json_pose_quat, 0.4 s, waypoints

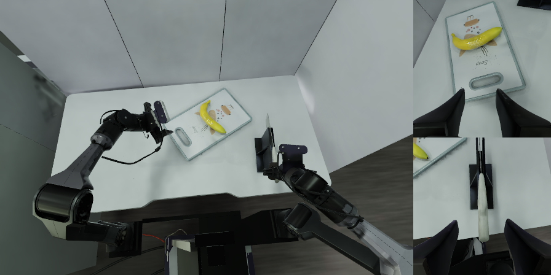R 162 -269 198, 44 -6 -89, -10 -99 2, 60. L 360 118 175, 34 -51 -80, -93 -30 -20, 42. Camera -12 -14 895, 40 -2 -92, -7 -100 -1
{"right": {"position": [0.162, -0.269, 0.198], "rotation": [0.019, 0.972, -0.048, 0.230], "gripper": 0.060}, "left": {"position": [0.360, 0.118, 0.175], "rotation": [0.102, 0.747, -0.582, 0.303], "gripper": 0.042}}

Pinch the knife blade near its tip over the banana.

{"right": {"position": [0.160, -0.269, 0.200], "rotation": [0.017, 0.972, -0.049, 0.228]}, "left": {"rotation": [0.102, 0.747, -0.583, 0.303]}}
